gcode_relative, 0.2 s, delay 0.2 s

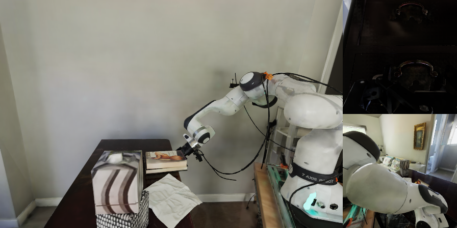R 613 -254 -95, 63 36 -68, -49 87 1, 88. Camera 282 672 507, 34 -90 -26, -93 -37 5

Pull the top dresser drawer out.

G91 G1 X0.0 Y0.0 Z0.3 A0.1 B0.0 C0.1 S35.2
